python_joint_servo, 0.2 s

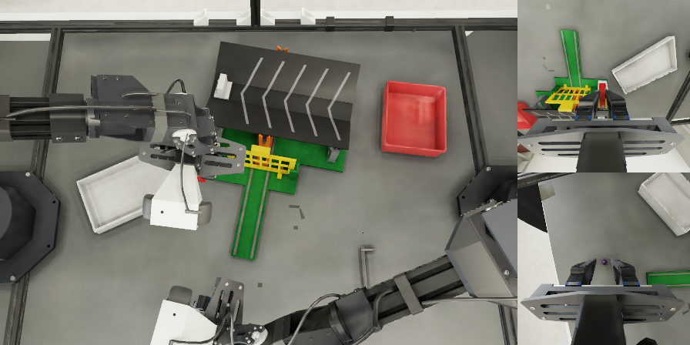R joints 23 38 -13 -31 41 56, -169 107 55, 13 56 -82, 97 -24 0, 35. L joints 9 9 12 0 71 108, 69 96 112, 0 3 -100, 13 99 3, 10. Camera -146 -1 780, 30 0 -95, -1 -100 0
right.servo_j([0.409, 0.671, -0.220, -0.540, 0.711, 0.980])
right.gripper.move(0.035)
left.servo_j([0.163, 0.154, 0.214, 0.006, 1.236, 1.878])
left.gripper.move(0.010)

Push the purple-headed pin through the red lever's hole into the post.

right.servo_j([0.408, 0.674, -0.223, -0.539, 0.713, 0.976])
right.gripper.move(0.034)
left.servo_j([0.175, 0.116, 0.234, 0.005, 1.238, 2.001])
left.gripper.move(0.005)
